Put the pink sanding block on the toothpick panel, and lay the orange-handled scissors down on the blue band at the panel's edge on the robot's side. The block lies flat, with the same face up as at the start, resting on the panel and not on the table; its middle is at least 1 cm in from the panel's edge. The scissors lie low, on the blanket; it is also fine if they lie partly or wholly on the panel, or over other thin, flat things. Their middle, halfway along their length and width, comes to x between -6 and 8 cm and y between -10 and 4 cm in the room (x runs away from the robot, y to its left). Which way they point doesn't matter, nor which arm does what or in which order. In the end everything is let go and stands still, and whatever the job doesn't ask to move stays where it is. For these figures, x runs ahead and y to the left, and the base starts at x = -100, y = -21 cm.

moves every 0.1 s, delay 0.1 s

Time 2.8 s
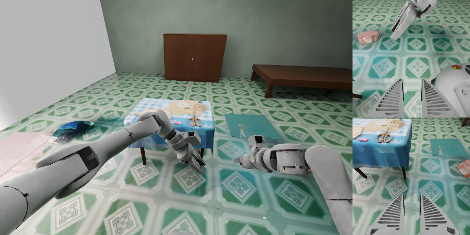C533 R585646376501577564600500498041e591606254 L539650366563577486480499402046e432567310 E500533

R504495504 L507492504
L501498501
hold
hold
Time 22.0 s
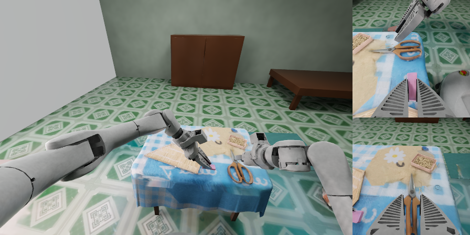C533 R587645377502577564600500497041e592606255 L543649372564576494492499400020e436558315 E500533

L485488512500494501490
L494496504
hold
hold
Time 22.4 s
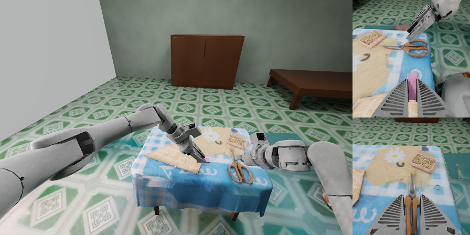C533 R587645377502577564600500497041e592606255 L539646375564577498498499400020e430557314 E500533

hold
R500502502 L496500503500498500490
R500505504 L491501507500496500490
R500506505e517493495 L488502510500495500490
R500504505e522491494 L490502508500496500490
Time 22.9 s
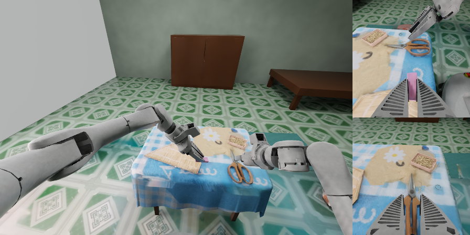C533 R586646379501577564600500498041e594605255 L536647377564577501502499400020e429557313 E500533

R504505504 L490502508500496499490
R503508504 L489502509500496499490
R500508504e516492496 L488503510500495500490
R500506504e519490496 L490502508500496500490
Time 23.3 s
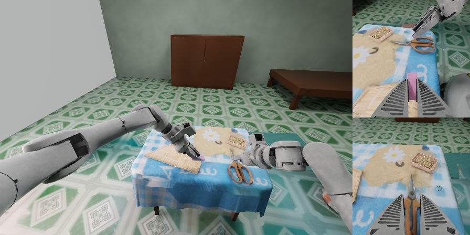C533 R586649380501577564600500498041e599602254 L532647380564577504507500400020e427558312 E500533

R504504505 L490502508500496500490
R502506505 L489502509500496500490
R500505506 L488503510500495500490
R500504506e511493500 L490503508500496500490
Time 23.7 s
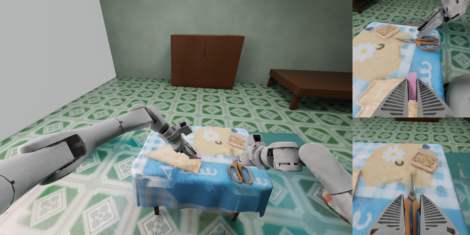C533 R587652382502577564600500498041e604600254 L528648384563577508513500401020e425558311 E500533

R500504506e512492500 L490503508500496500490
R503503507501500499500 L490503509500495499490
R501504507 L488504510500495499490
R500504506 L490504507500496500490
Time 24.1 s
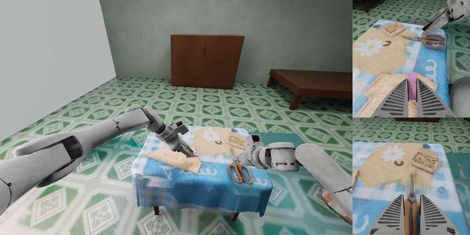C533 R587653384502577564600499498041e605598255 L524649387563576512519500402020e423559310 E500533

R500504507 L490503508500496500490
R499504507 L489504509500495500490
R499504507501499501500 L488505510500495500490
R499504506e504497502 L489505508499496500490
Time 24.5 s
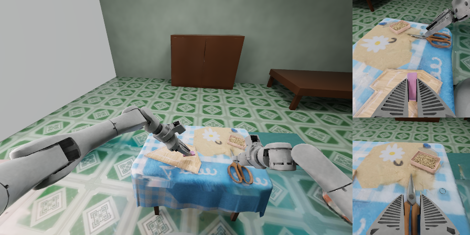C533 R587655386501577564600500499041e605598256 L521650390562577515524500403020e422560310 E500533

R501504505 L490505507499496500490
R501504506 L491504507500496500490
R500503506 L491505507500497500490
R499503505 L492505506500497500490
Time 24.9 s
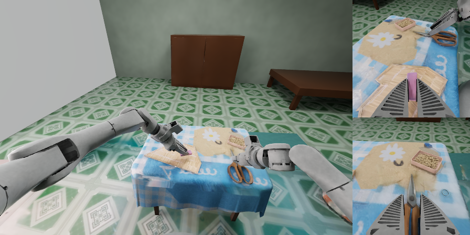C533 R587657387501577564600500499041e606598257 L516652393561577518529500404020e421560309 E500533

R499503505 L493504506
R499502503 L496502504500498499490
R499502503 L496503504
R498503503 L496504504
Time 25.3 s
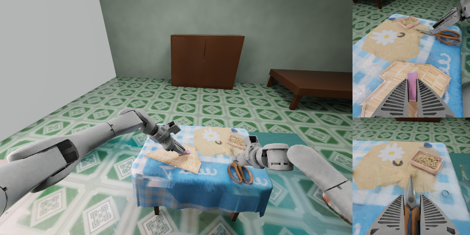C533 R588658388501577564600500499041e606598257 L515653394561577519531500405020e421561309 E500533

R498503503 L496504504
R498502503 L498504502
R498502503 L498504502
R498502502 L498504502
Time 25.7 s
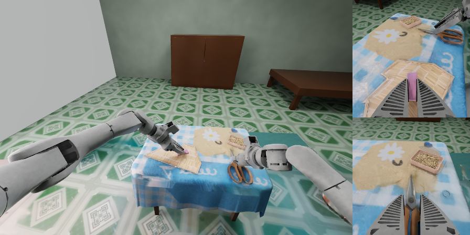C533 R588659389501577564600499499041e606598257 L513655396562576520531499405020e421561309 E500533

R498502502 L498503501
R498502502 L498503501
R498502502 L498503502
R498501502 L499503502
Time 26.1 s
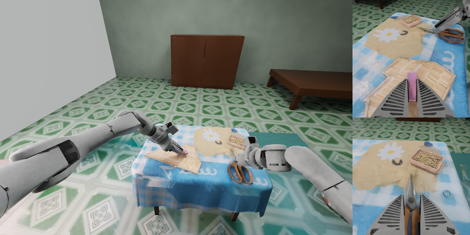C533 R588660389501577564600499499041e605598258 L512656396562576520531499405020e422561309 E500533

R498501502 L500502501
R498501502 L499501501
R498501502 L499502501
R498501502 L500502501
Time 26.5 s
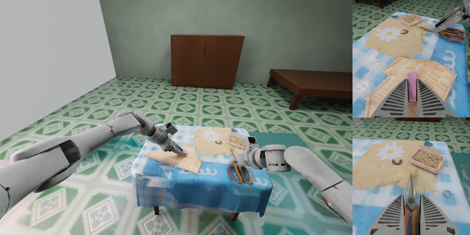C533 R588660389501577564600500499041e605598258 L512657397562576520531499405020e422561309 E500533

R498501502 L500502500
R498501502 L500503500
R498501501 L500503500
R499502501 L500504500
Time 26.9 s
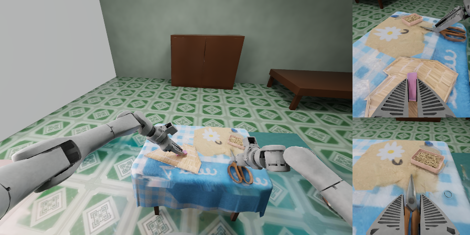C533 R587661390501576564600500499041e605598258 L512657397562576520531500405020e423561309 E500533

R499502501 L500504500
R499502500 L500504499
L500502499
L500502499
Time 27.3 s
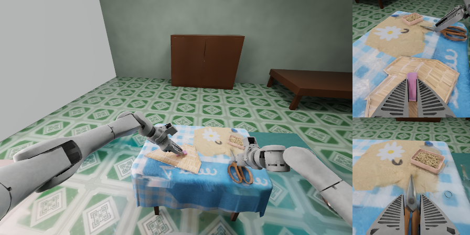C533 R587661390501576565600500499041e605598258 L512658398562576520531500405020e423561309 E500533

L500502499
L501501499
hold
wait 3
R500502500500500500460 L500500500500500500522
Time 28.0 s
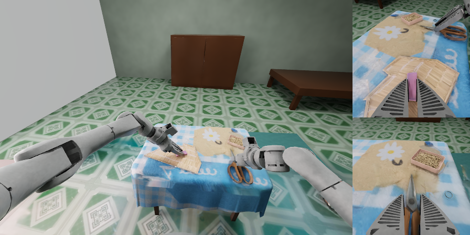C533 R587661390501576565600500499041e605598258 L512658397562576520531500405020e423561309 E500533

R500502500500500500460 L500500500500500500522
R500501500500500500477 L500500500500500500520
R500501500500500500477
R500501499499500500477
